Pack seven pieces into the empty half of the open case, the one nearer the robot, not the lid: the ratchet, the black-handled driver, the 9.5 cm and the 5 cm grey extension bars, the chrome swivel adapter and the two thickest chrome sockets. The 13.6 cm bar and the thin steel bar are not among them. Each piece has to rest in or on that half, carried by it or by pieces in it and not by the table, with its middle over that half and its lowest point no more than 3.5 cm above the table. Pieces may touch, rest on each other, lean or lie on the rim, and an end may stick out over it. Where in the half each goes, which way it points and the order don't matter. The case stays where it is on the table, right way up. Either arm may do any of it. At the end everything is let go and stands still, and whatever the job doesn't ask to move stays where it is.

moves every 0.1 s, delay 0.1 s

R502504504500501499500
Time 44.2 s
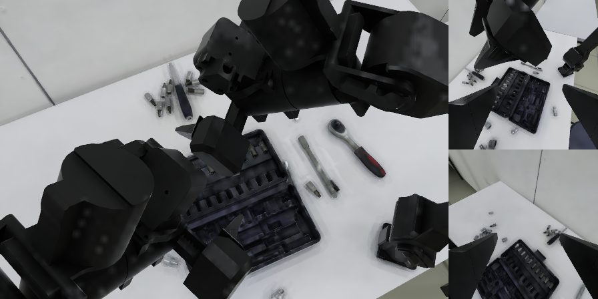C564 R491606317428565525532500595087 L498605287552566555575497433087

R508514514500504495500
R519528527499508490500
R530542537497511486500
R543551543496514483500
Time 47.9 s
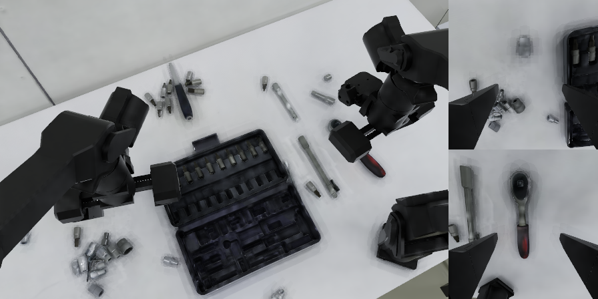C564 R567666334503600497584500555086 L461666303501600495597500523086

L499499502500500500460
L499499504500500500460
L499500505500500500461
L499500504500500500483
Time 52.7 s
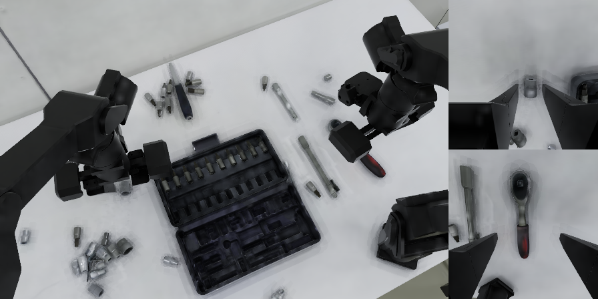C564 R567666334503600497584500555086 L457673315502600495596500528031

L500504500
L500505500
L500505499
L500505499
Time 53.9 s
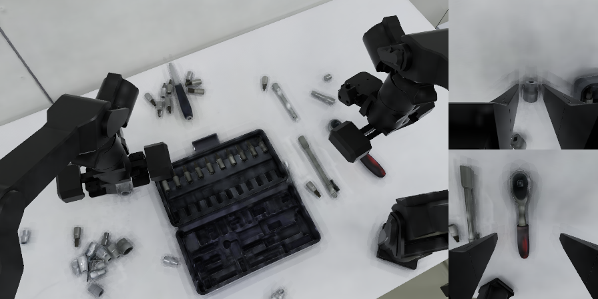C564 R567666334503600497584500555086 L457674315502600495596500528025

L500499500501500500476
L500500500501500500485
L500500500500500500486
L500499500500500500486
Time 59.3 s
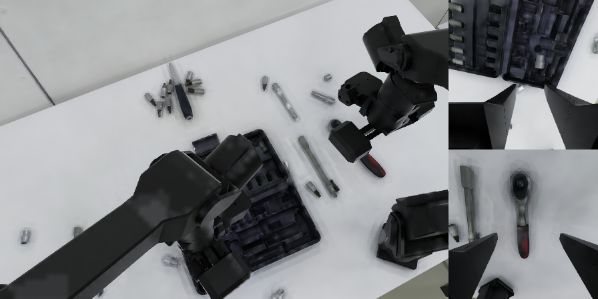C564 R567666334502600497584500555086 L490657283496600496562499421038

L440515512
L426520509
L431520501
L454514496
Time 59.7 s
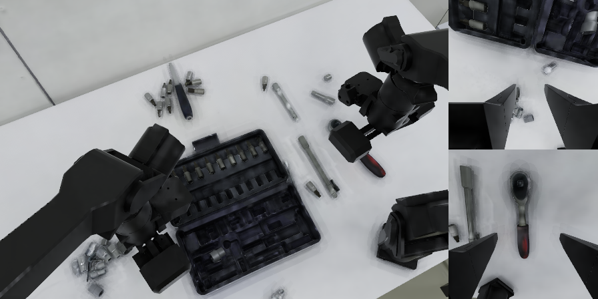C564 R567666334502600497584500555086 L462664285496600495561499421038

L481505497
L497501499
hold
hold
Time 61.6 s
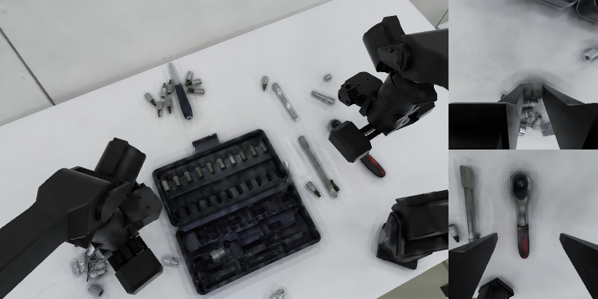C564 R567666334502600497584500555086 L459674286496600495565499424019

L500500500500500500482
L500488500
L500477499
L512469497500509500490
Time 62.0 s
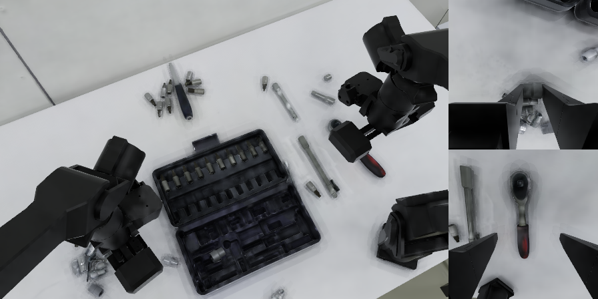C564 R567666334502600497584500555086 L459670286497600496565499424019

L523467494500518500490
L537465491500519500490
L544464489500516500490
L529478493500508500490
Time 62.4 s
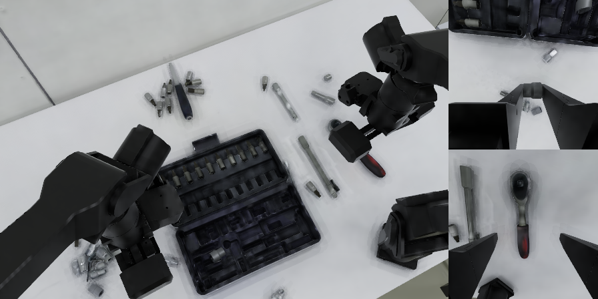C564 R567666334502600497584500555086 L472657283496600496545499411019

L509493498
hold
hold
hold
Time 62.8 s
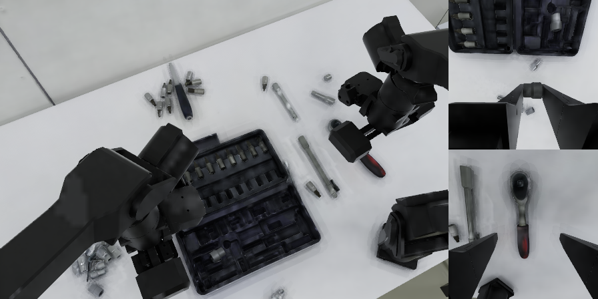C564 R567666334502600497584500555086 L474655282496600496544498410019

L511505499
L536516495
L555526489
L548524487
L523512493
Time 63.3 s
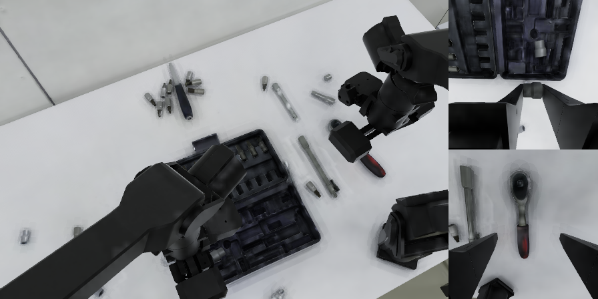C564 R567666334502600497584500555086 L491663279495600496544499410019

L505502499
hold
hold
hold
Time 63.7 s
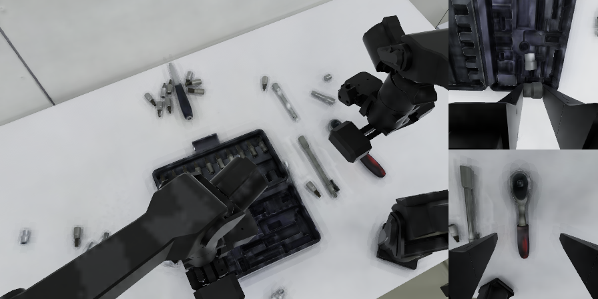C564 R567666334502600497584500555086 L492664279495600496544499410019

hold
L500506500
L500512500
L500515499
L500513500
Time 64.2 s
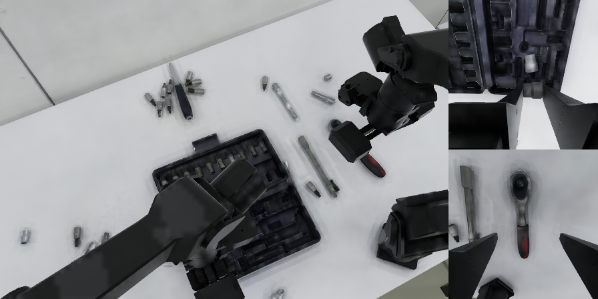C564 R567666334502600497584500555086 L492667279495600496544499410019

L500511500
L500507500500500500514
L500504499500500500508
L500500499500500500507
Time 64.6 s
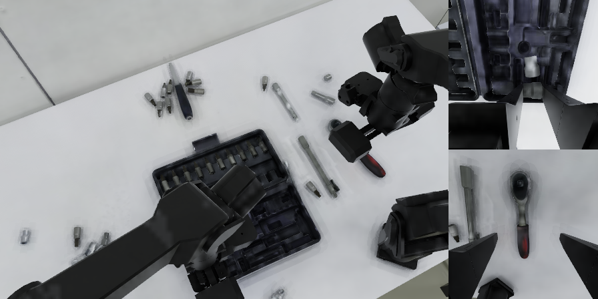C564 R567666334502600497584500555086 L492670279495600496544499410028

L500498500500500500495
L500486500
L500474500
L483468499500492500500
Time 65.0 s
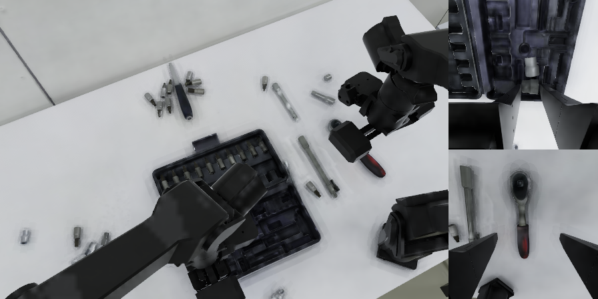C564 R567666334502600497584500555086 L491663279495600496545499411025

L467469498500483500500
L456468499500478500525
L454467498500479500525
L471480498500488500511
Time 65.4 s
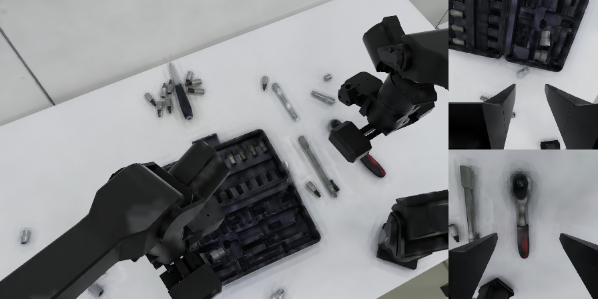C564 R567666334502600497584500555086 L476651278496600496567499425052

L490494498499496500500
hold
hold
hold
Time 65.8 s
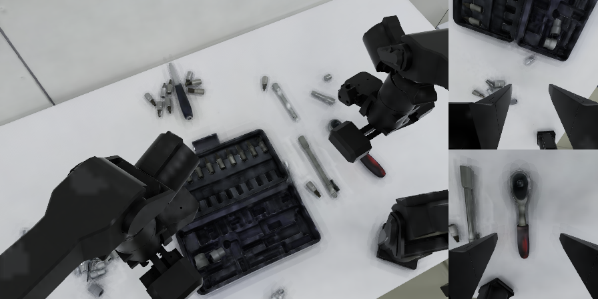C564 R567666334502600497584500555086 L474650278497600495568499426049

hold
L493501502500497500500
L476502504500490500500
L456503505500482500500
L443504502500477500500
L442506497500476500500
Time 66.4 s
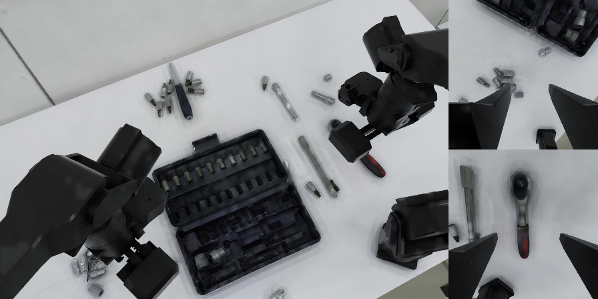C564 R567666334502600497584500555086 L460651279498600495582499443049

L451506493500479500500
L469504494500486500500
L488502497500494500500
L498500499
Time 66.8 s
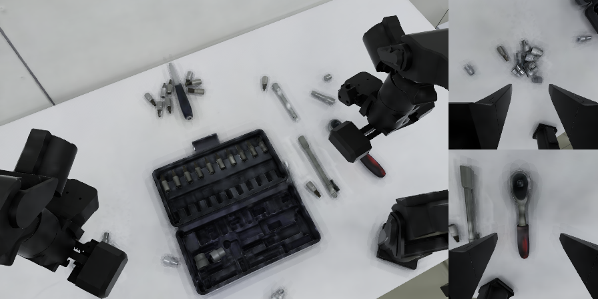C564 R567666334502600497584500555086 L446653277499600494592499461049

hold
hold
hold
R498500499500498500460
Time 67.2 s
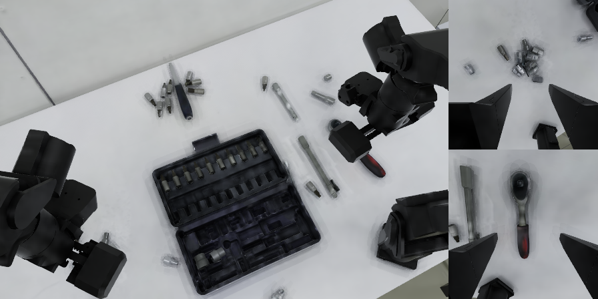C564 R567666334502600497584500555079 L446653277499600494592499461049

R497500498500497500460
R498500498500497500462
R498500497500498500483
R497501496500497500505
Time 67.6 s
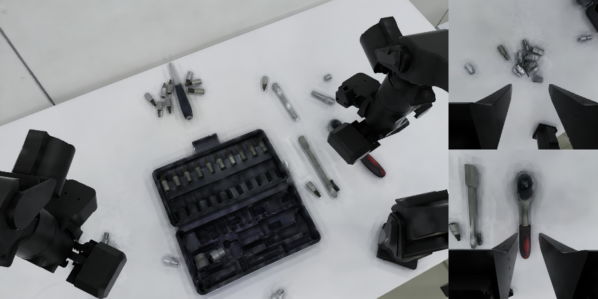C564 R566666333503600497582500558034 L446653277499600494592499461049

R498501496
R500502498
R500503500
R500505499
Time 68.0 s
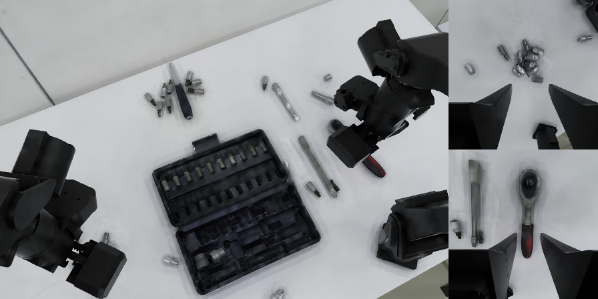C564 R565667332503600497581500559032 L446653277499600494592499461049

R500505500
R500504500
R500504500
R500505499
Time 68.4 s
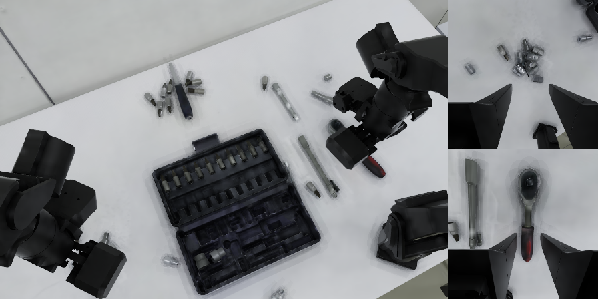C564 R565668333503600497581500559032 L446653277499600494592499461049

R500505499
R500505499
R500504499
R500504499
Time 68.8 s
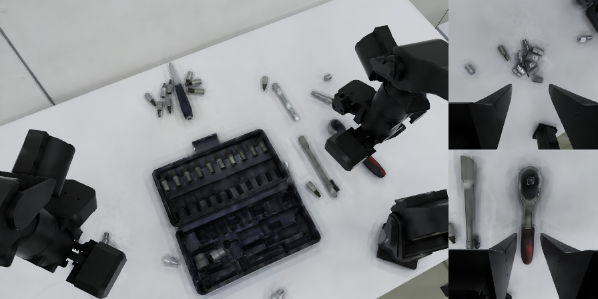C564 R565670332503600497581500559032 L446653277499600494592499461049

R500504499
R500505500
R500505500
R500504499
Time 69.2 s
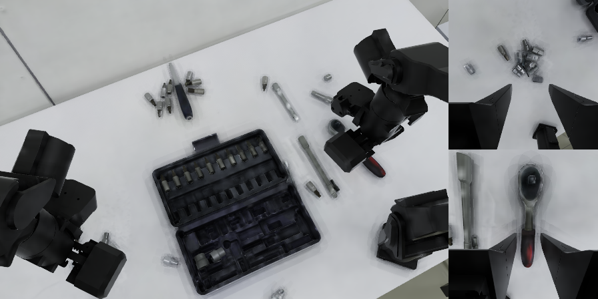C564 R565672332503600497581500559032 L446652277499600494592499461049

R500504499
R500505499
R500505500
R500505499
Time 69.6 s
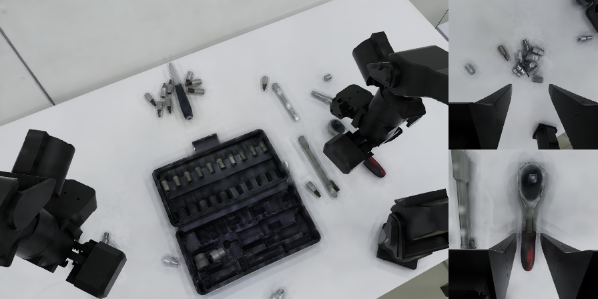C564 R565673332503600497580500559032 L446652277499600494592499461049

R500503499
R500504500
R500504500
R500505499
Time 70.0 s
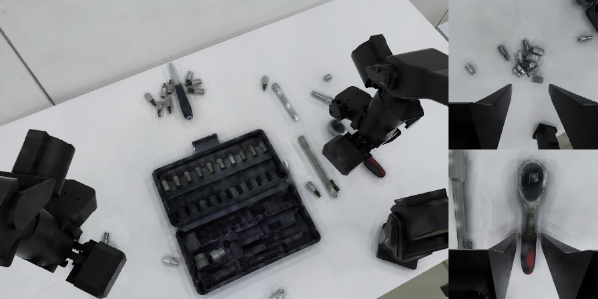C564 R565674332502600497581500559032 L446652277499600494592499461049

R500500500
R500500500500500500500
R500500500
R500499499
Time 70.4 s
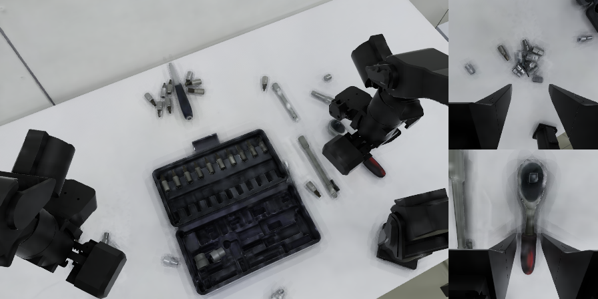C564 R565674332502600497581500559032 L446652277499600494592499461049

R500498499
R500499499
R501499500500500500495
R501498500500500500495
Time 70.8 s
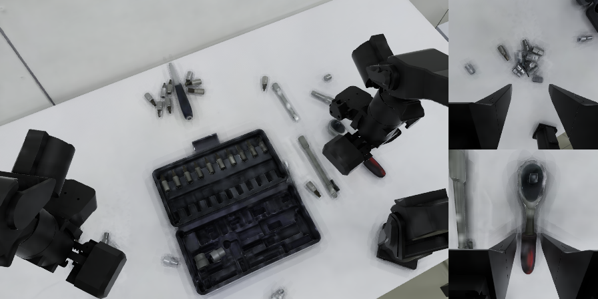C564 R565674332502600498580500559029 L446652277499600494592499461049

R500498500500500500472
R500499500500500500475
R500500500500500500484
R500500500500500500486
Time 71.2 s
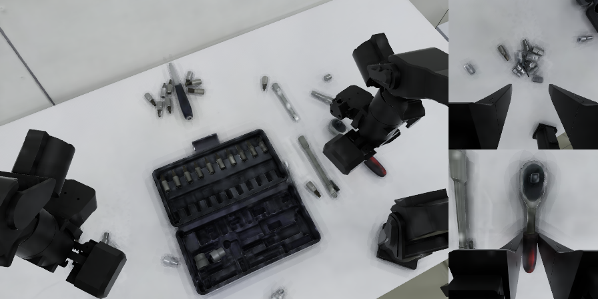C564 R565673333502600498581500559015 L446652277499600494592499461049

R500500500500500500486
R500500500500500500486
R500488500
R500476500
R489469494500491500490
R479468487500483500490
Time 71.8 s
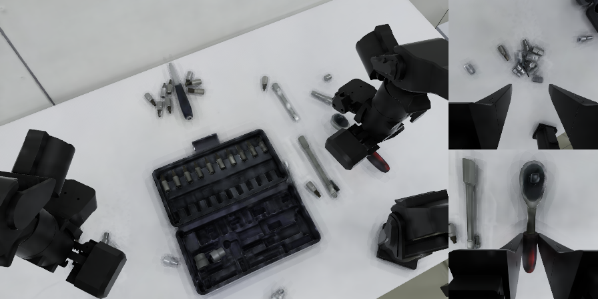C564 R564666332502600497579500562015 L446652277499600494592499461049

R467466481500479500490
R461464477500479500490
R474479484500487500490
R492493495500496500490
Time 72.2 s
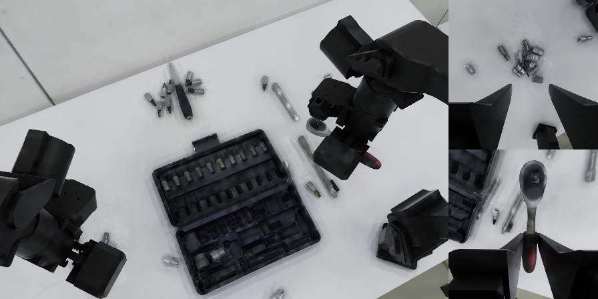C564 R551654324503600498559500580015 L446652277499600494592499461049

hold
hold
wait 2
R497500500500498500490
R488501500500493500490
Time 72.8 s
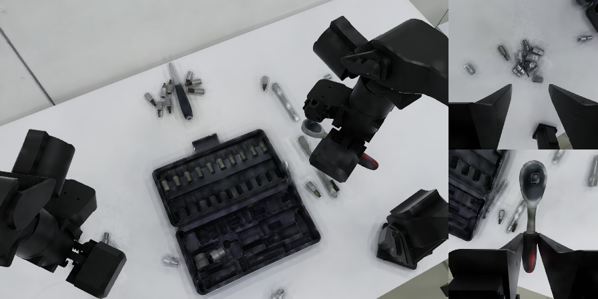C564 R551654324503600498559500581015 L446652277499600494592499461049

R476501499500485500490
R464502497500478500490
R455504491500472500490
R448506484500469500490
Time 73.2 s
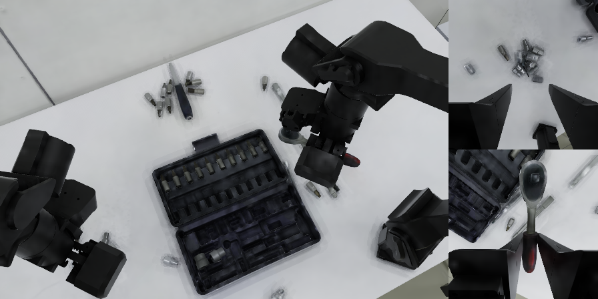C564 R538655323503600499534500594015 L446652277499600494592499461049

R445508476500466500490
R445510469500466500490
R449511463500467499490
R456512460500470499490
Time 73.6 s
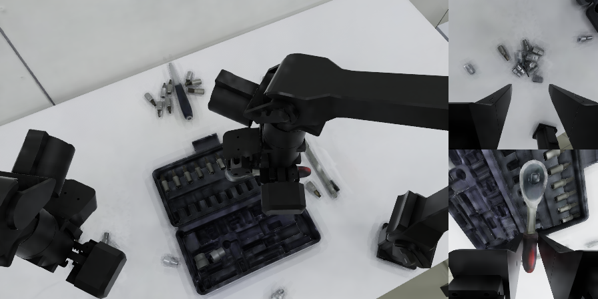C564 R517659311504600500488501599015 L446652277499600494592499461049

R465511461500475500490
R475509468500481500490
R485505480500488500490
R494502492500495500490
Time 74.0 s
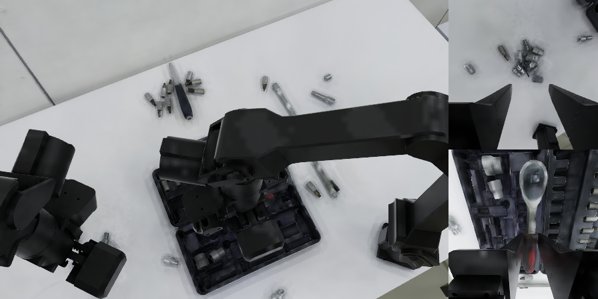C564 R507663298505600501460501592015 L446652277499600494592499461049

hold
hold
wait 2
R500506499
R500512499
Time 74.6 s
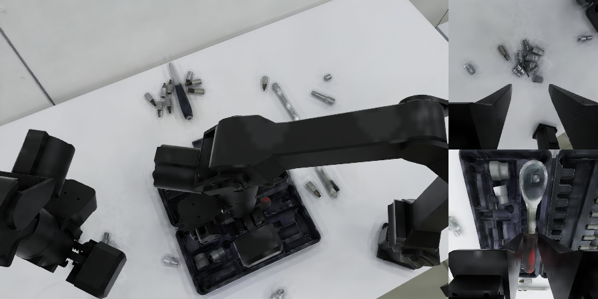C564 R507664298504600501459501591015 L446652277499600494592499461049

R500515500
R500512500
R500511500
R501507500500500500514
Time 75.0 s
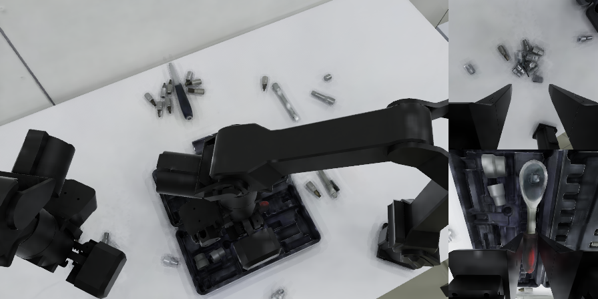C564 R507669298504600501459501591015 L446652277499600494592499461049

R500503500500500500508
R500500500500500500507
R501498500500500500495
R500485500
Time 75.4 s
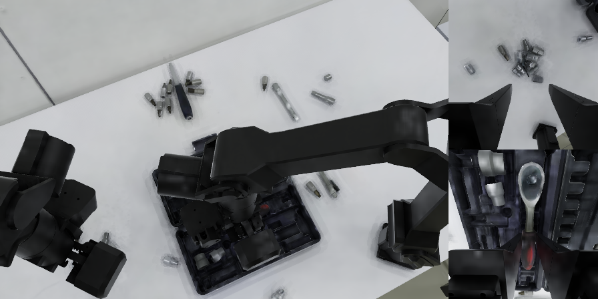C564 R507668298504600501459500591023 L446652277499600494592499461049

R500474500
R495467515500509500507
R489468530500517500508
R491480523500513500500
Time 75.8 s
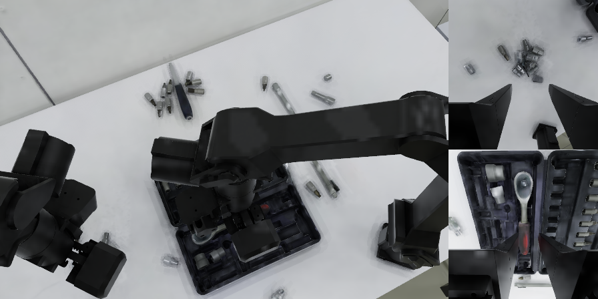C564 R504657303504600501470500595031 L446652277499600494592499461049

R497494507500504500500
hold
hold
hold
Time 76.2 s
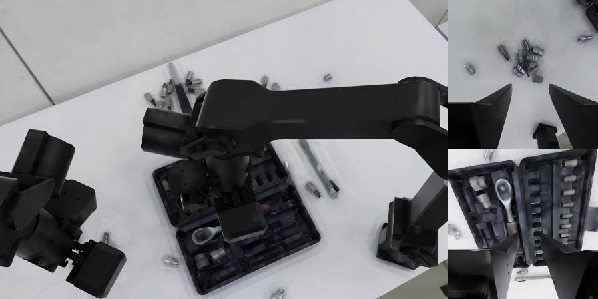C564 R503656305505600501474500596030 L446652277499600494592499461049

hold
R499500502500502500500
R493498507500508500500
R485496515500515500500
R479496524500522500500
R474497531500528500500
R472498538500533500500
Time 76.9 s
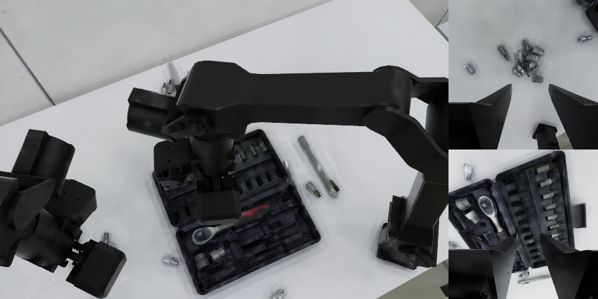C564 R494655316505600500507500600030 L446652277499600494592499461049

R472500544500536500500
R475503548500538500500
R478506550500539501500
R482509551500539501500
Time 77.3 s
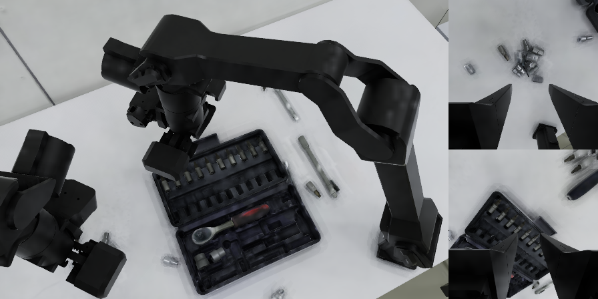C564 R484657332505600499551499586030 L446652277499600494592499461049

R486512550500538500500
R491513547500535500500
R495512541500531500500
R499511534500526500500
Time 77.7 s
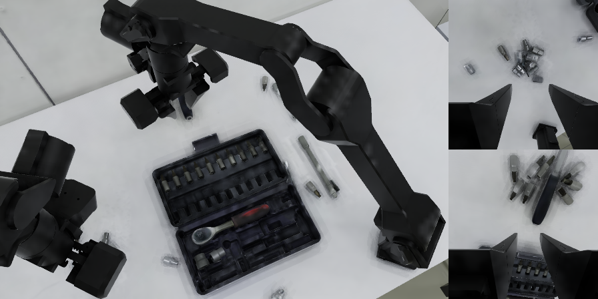C564 R479662351504600498586498551030 L446652277499600494592499461049

R501509525500519500500
R501506515500511500500
R500502505500504500500
hold
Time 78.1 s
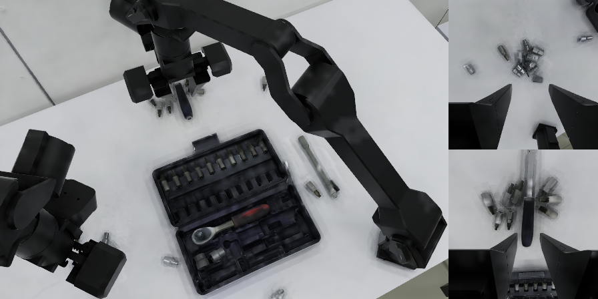C564 R480665358504600497594498535030 L446652277499600494592499461049

hold
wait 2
R499506502500501500500
R499512504
R501510503
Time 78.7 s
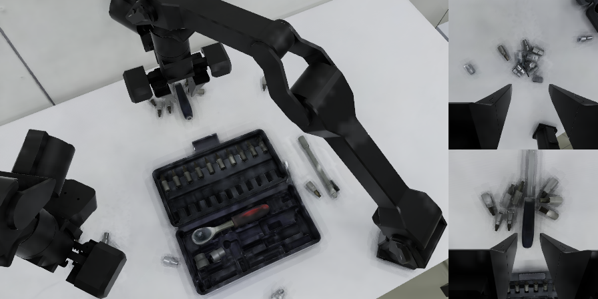C564 R479667358504600497594498534030 L446652277499600494592499461049

R501510501
R500512500
R500515500
R500515500
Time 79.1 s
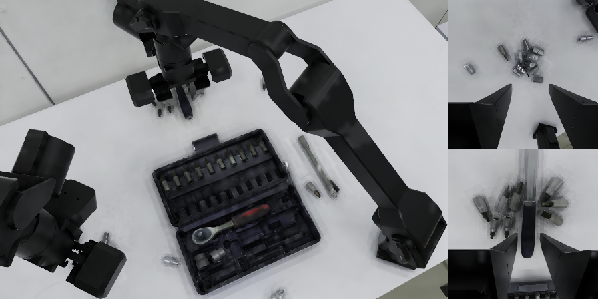C564 R479672359504600497594498534030 L446652277499600494592499461049

R500509500
R501502500500501500470
R501500500500500500470
R501500500500500500480
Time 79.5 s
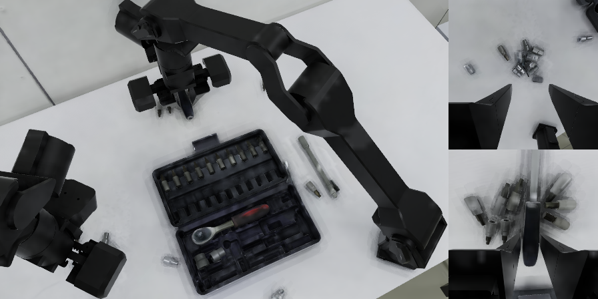C564 R480674359504600497594497534020 L446652277499600494592499461049

R500499500500500500481
R500500500500501500481
R500499500500500501481
R501488500
R500476499
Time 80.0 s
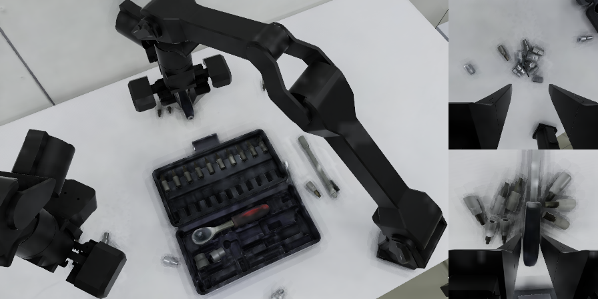C564 R479673359503600498594498534020 L446652277499600494592499461049

R505468489500492500490
R510468477500483500490
R516468465500478500490
R520466458500478500490
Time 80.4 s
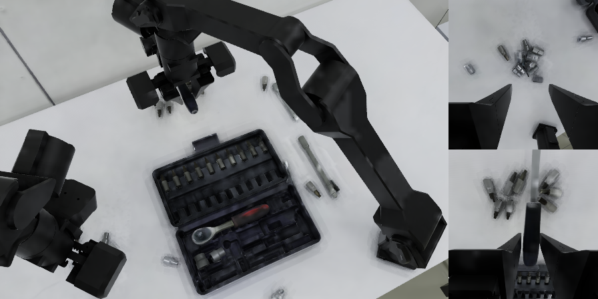C564 R483659351504600497586498550020 L446652277499600494592499461049

R513479473500488500490
R504494491500496500490
hold
hold
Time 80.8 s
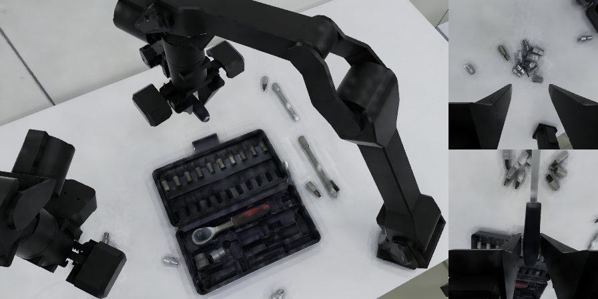C564 R487654345504600498580498559020 L446652277499600494592499461049

hold
hold
R500500496500498500490
R499499487500494500490
R499499474500487500490
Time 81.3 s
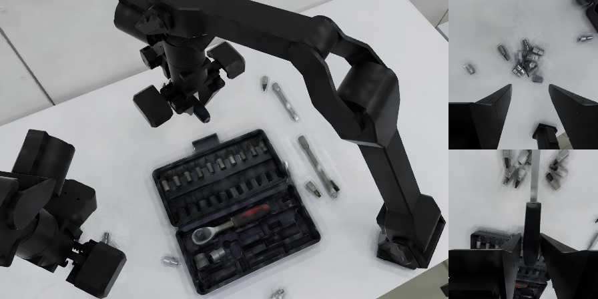C564 R487654341504600498577498564020 L446652277499600494592499461049

R501499462500480500490
R503500453500474500490
R508502446500470500490
R514503442500467500490
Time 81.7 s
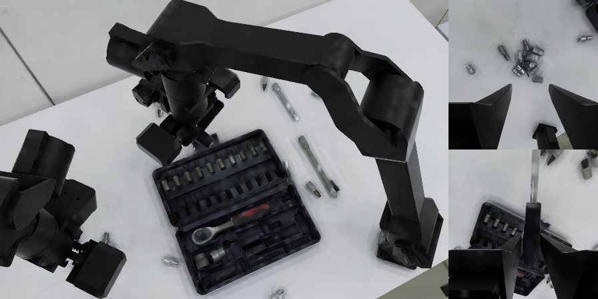C564 R490654322505600499548499588020 L446652277499600494592499461049

R520506440500465500490
R526508442500465500490
R530510446500465500490
R534512452500466500490
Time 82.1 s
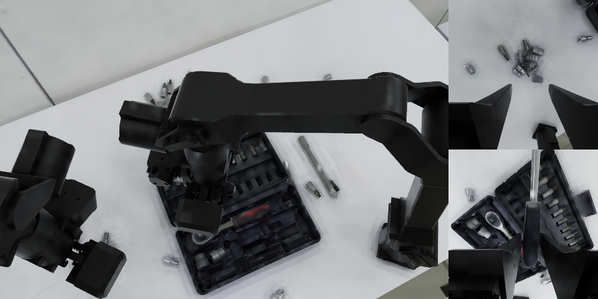C564 R500656302505600500507499600020 L446652277499600494592499461049

R534514459500468500490
R533514468500472500490
R529512475500477500490
R522510483500483500490
